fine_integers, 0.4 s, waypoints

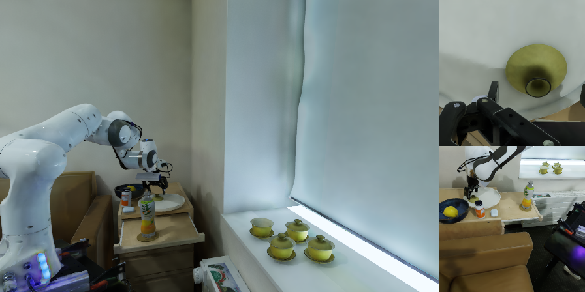R 731 379 80, 23 11 -97, -46 89 -1, 85. Camera -204 -847 558, 77 62 -13, 62 -78 -1
73080,37922,8001,-6774,28046,730,8480

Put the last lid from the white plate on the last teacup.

72924,37776,8112,-6768,28072,806,8448
